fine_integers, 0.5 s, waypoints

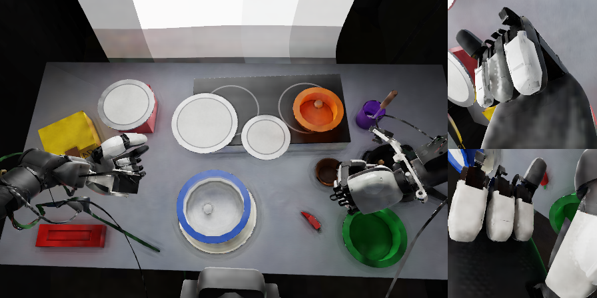R 370 -265 110, 8 -4 -100, 48 -87 8, 37, tips 43 103 67, 46 40 74, 26 75 5, 39 74 -10, 51 73 -28. L 440 212 144, 81 -56 -16, -13 9 -99, 24, tips 19 -97 76, 19 -46 77, 18 -73 13, 35 -73 3, 51 -72 -7. Camera 150 -8 870, 36 4 -93, 2 -100 -4
36976,-26478,11034,29810,7715,1074,3690,4347,10323,6744,4648,3994,7355,2567,7459,493,3914,7418,-978,5146,7298,-2791,43960,21218,14429,-9390,17864,-15295,2363,1923,-9658,7623,1934,-4649,7709,1756,-7298,1329,3463,-7261,278,5125,-7167,-715

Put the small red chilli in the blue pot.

29649,-20913,6802,28052,11897,-2874,3522,4353,10260,6732,4648,4059,7338,2567,7459,493,3913,7418,-978,5143,7298,-2793,43975,21215,14441,-9392,17857,-15292,2842,1927,-9618,7618,1936,-4689,7696,1752,-7298,1323,3463,-7261,278,5125,-7167,-715
